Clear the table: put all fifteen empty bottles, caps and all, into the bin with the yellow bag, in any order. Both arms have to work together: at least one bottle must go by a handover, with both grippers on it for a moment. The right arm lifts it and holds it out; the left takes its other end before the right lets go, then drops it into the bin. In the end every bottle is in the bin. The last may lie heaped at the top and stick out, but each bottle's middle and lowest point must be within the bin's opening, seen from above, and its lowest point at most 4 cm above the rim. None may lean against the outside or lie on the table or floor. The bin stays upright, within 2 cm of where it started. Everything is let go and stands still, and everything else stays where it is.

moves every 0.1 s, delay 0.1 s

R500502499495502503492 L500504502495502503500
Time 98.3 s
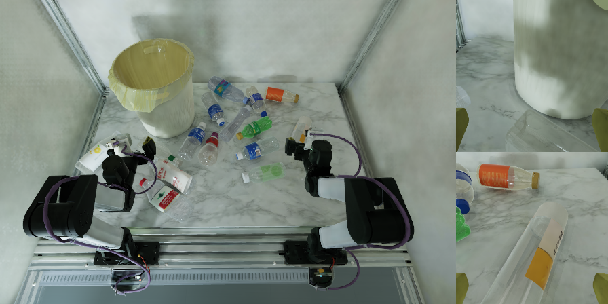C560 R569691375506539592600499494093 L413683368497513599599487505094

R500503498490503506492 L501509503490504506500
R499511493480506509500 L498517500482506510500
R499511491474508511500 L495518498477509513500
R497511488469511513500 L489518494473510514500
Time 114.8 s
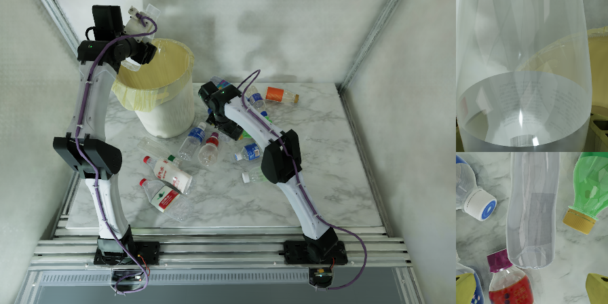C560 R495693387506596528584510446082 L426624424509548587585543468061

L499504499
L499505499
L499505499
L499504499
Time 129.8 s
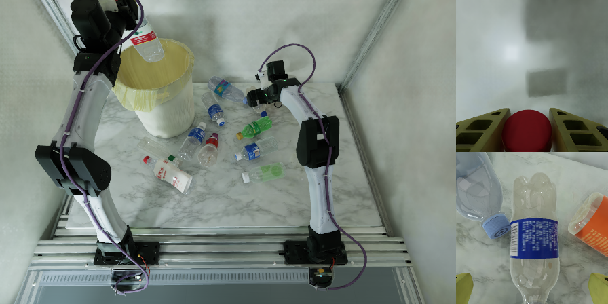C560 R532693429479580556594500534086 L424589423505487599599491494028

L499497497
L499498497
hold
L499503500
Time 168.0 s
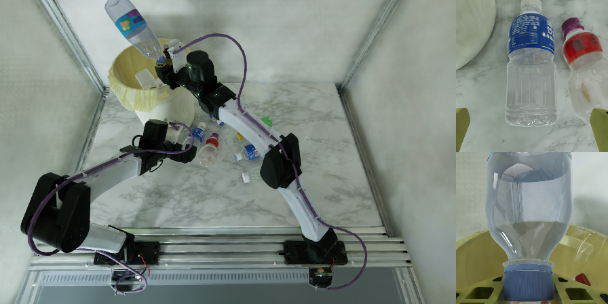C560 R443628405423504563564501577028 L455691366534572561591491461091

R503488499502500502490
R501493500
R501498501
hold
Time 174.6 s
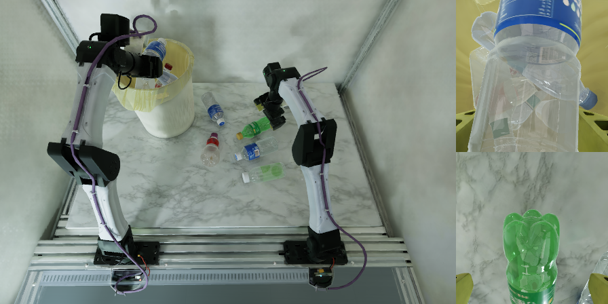C560 R536694403491599513551516415086 L432636405513573567599494488062

R500494502 L499494498
R500494502 L500495498
R499494502 L501495497
R500495501 L500495498
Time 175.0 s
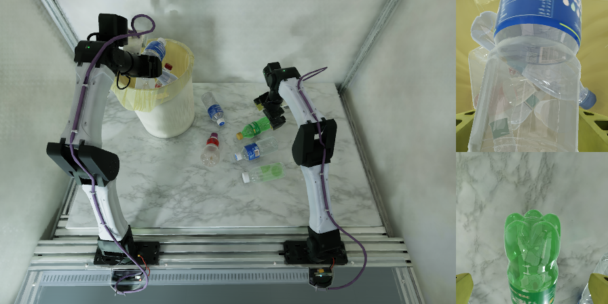C560 R536694403491599514551516416086 L431636405514573567599492488062

R500496501 L500495499
R500497501 L500496500
hold
hold
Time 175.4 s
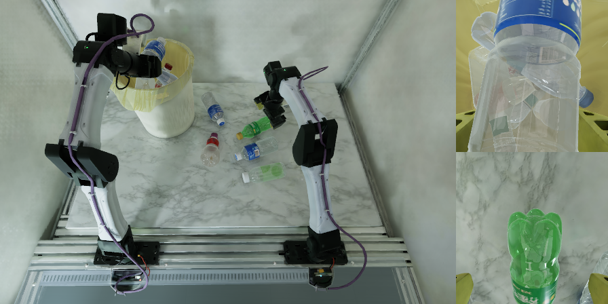C560 R536693403491598515551517416086 L431635405515572568599492488062

hold
R497506508501500501500 L500499501501500501531
R494512516503500501500 L500499501501500501531
R492529518 L506485489503506500528
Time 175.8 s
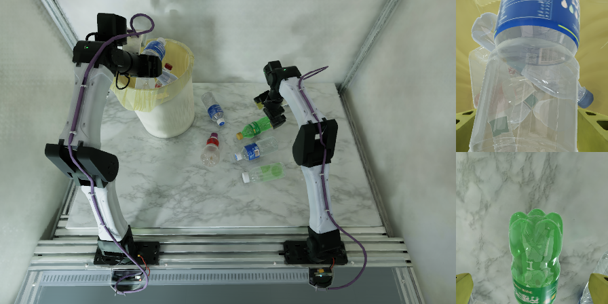C560 R536692404491598517551519416086 L431635405515572568599492488077

R492553517499501500500 L512472476505512500500
R495567508495501499500 L520462461506519500500
R496572499492500499500 L526459451507525502500
R498564493491500498500 L534460448510530505500
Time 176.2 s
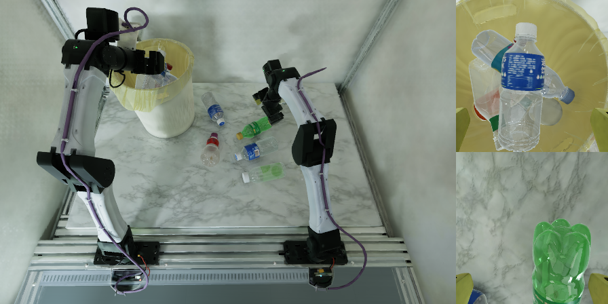C560 R535696409489597522550524417086 L434623399522565573597491479091

R498551492492500499500 L541464450512532508500
R498541493493500499500 L549480457512532510500
R499539490492500499500 L558492464512531510500
R499535491492500499489 L553507473507526510500
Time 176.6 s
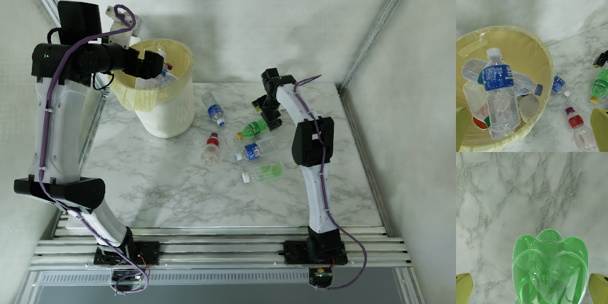C560 R535703408490598519550521416086 L443608383538554575589501454091

R498533491493500499489 L545512482505520508500
R498530492493500499485 L532513491503514506500
R498530492493500499490 L523515493500510505500
R499527492493500499460 L513516501497505503500
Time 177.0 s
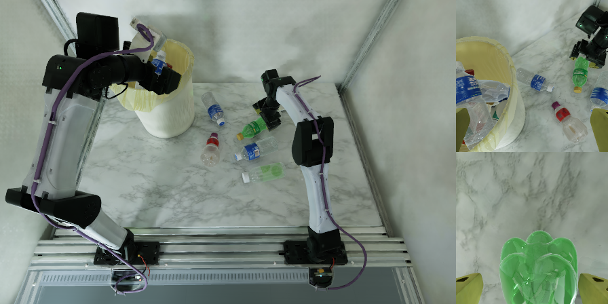C560 R535704407490598519551521416069 L456609376549553569578508439091

R500525492493500499460 L508520506495503503500
R500523492493500499460 L506519506495502503500
R500523492493500499460 L506519506495502503500
R492503503502497503460 L506518506495502503500
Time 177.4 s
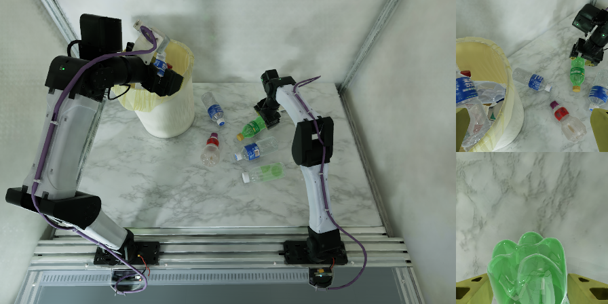C560 R535704407490598519551521416054 L457610376549554569578509438091

R485483512511495507490 L506518506495502503500
R476461514519491511490 L506519506495502503500
R469440514526488514490 L506518506495502502500
R460413512533486516490 L505515504496502502500
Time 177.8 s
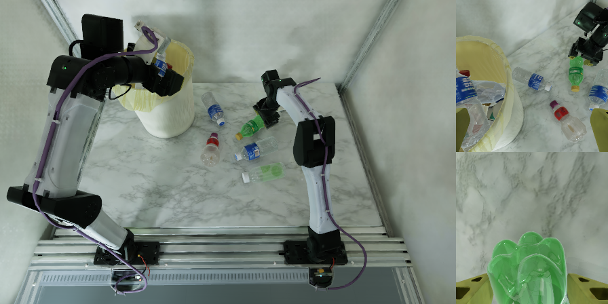C560 R533702408485596524552528419054 L457611377549555568577508437091

R454397512538484518490 L504510501497501502500
R451395508540484519490 L502506499
R450401505539484518490 L500503498
R450408501538484518490 L499502499
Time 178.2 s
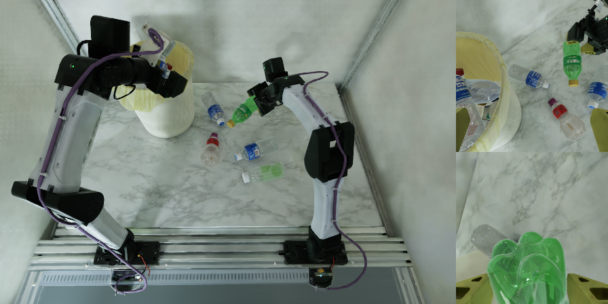C560 R521674408466580550553560440053 L459614377549557566576508436091

R450409500539483518490 L498502500
R451407497540483518490
R453402495541484519490
R453403494542484519490
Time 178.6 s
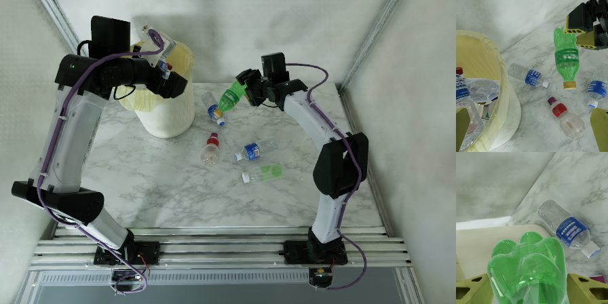C560 R507652406447555565548582470053 L459614377549558565576508436091

R453407493543484519490
R452416495542485518490
R451422497542486517490
R454428496539488516490
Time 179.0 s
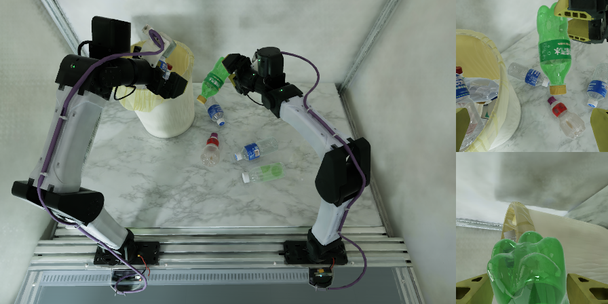C560 R493631405432522570535594505053 L459615377549558565576507436091

R457439496537489514490
R464458501529492511490
R470468503523494509490
R478479504517496506490
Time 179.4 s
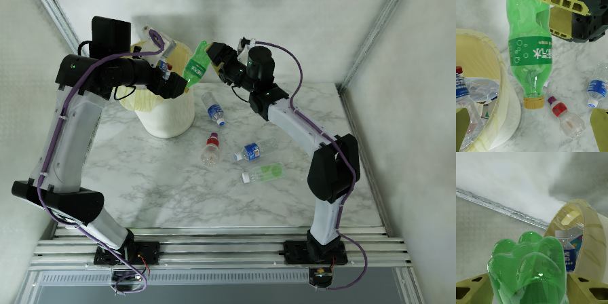C560 R481618404424496565522592532053 L459615377549558565576507436091

R483486504512497504490
R491491501508498502490
R497493499505499501490
R498493499505499501490
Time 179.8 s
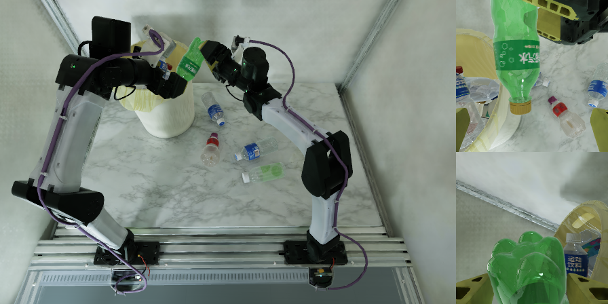C560 R477617404423491563519591537053 L459615377549558565576508436091

R498493499505499501490
R498493499505499501490
R498493499505499501490
R498493499505499501490
R498493499505499501490
R498493499505499501490
R498495499504499501490
R499498500
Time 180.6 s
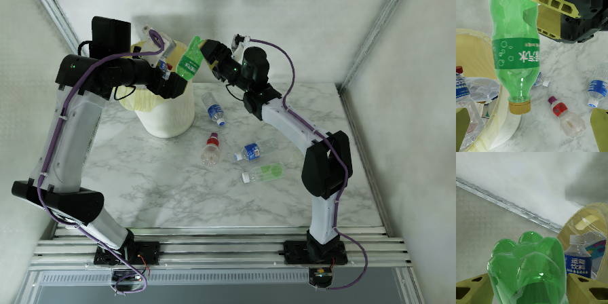C560 R477615404423488563518590540053 L459615377549558565576508436091

hold
R499503501
R499504502
R499505502
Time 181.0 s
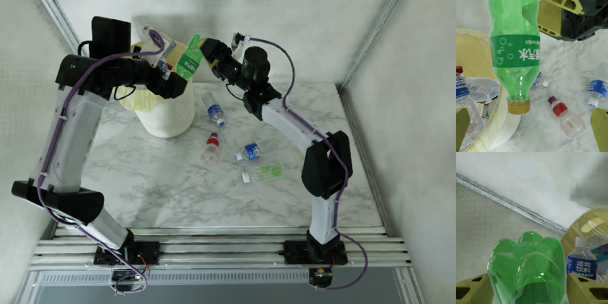C560 R477614404423486562517589542053 L459615377549558565576508436091

R499505502
R499504501
R500502501
hold
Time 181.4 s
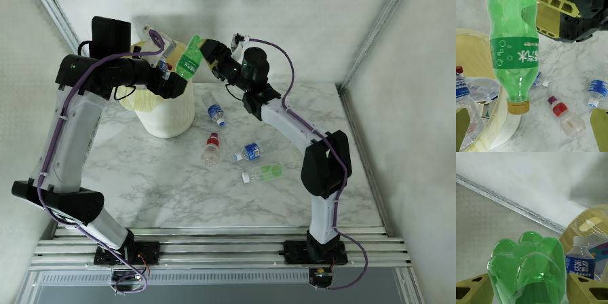C560 R477615404423486562518589542053 L459615377549558565576508436091

hold
L503503509501501499500
L505508519503502498500
L505511527504502498500
L505512532505503497500
L506513537505502497500
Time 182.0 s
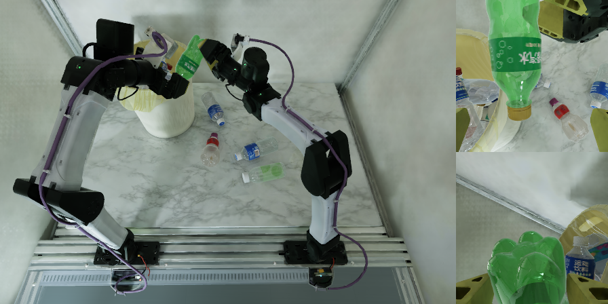C560 R477615404423486562518589542053 L459617380549557566576508436092

L509518539504501497500
L516523537501500498500
L520526534
L520524528499500499500
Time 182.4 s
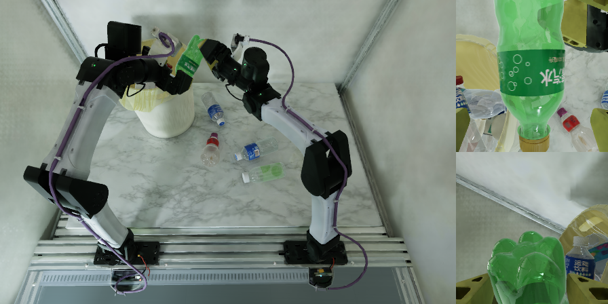C560 R477615404423486562518589542053 L460623389549556567577509436092

L518521522499499499500
L515515516498499499500
L511511512
L506502507500500499460
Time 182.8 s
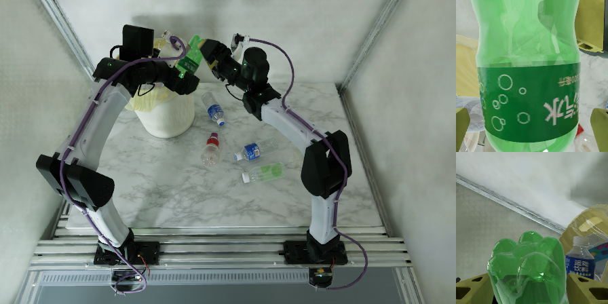C560 R477615404423486562518589542053 L464629394549557566576508436092

L504493503501501498460
L504492502501501498460
L503492503502500498460
L503492503502500498460
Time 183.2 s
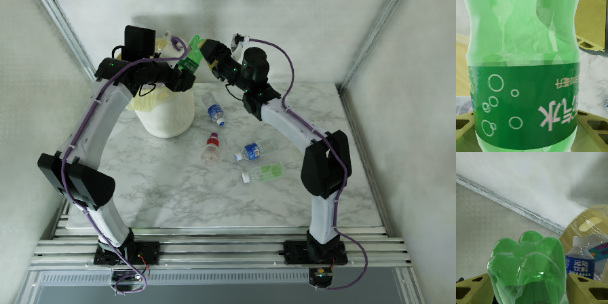C560 R477615404423487562518589542053 L465629394549558565576508436053

L503492502502500498460
L503492502502500498460
L502492502
L502492502
L502492502
R500501500499500500540 L502492502
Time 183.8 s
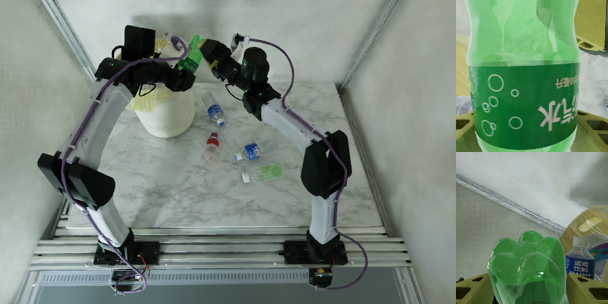C560 R477615404423486562518589542053 L465629394549558565576508436053

R500502500499500500540 L502493502
R500503500498500499534 L502496502
L502502501
L502506500
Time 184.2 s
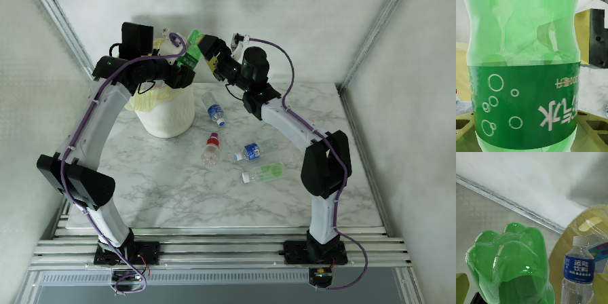C560 R476615404423487562518589541092 L465626395550555567577509436053

L501506500
R500498499 L501506500
R509497491502501494500 L501506500
R518496482503502487500 L501506500
